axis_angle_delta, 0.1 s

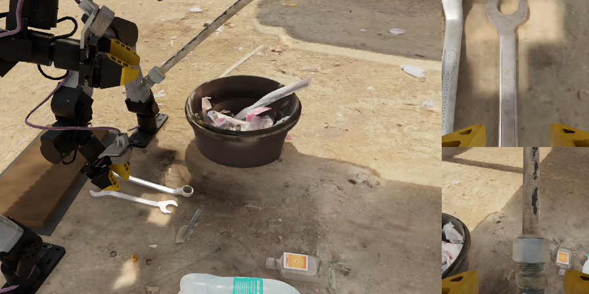R 200 -77 435, 89 38 -26, 40 -92 1, 52. L 81 -17 70, 60 -4 -80, -3 -100 2, 40. Camera 549 -677 743, -23 77 -59, 96 28 0

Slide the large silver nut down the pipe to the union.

right position: -1.1 -1.3 -0.1; rotation: -0.47 0.30 -0.83 2.4; gripper: 5.6
left position: -0.4 0.8 2.9; rotation: 0.37 0.93 -0.10 5.0; gripper: 4.7
